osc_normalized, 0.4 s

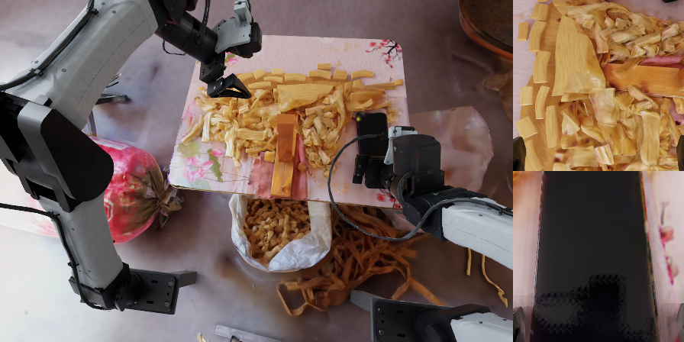R 341 -228 14, 63 2 -77, 4 -100 1, 98. L 451 94 172, 9 -65 -75, -100 -8 -5, 97. Camera 90 10 611, 32 8 -94, 11 -99 -5

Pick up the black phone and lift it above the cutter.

[0.000, 0.002, 0.004, 0.000, 0.000, 0.000, -1.00, 0.000, 0.000, 0.000, 0.000, 0.000, 0.000, -1.00]
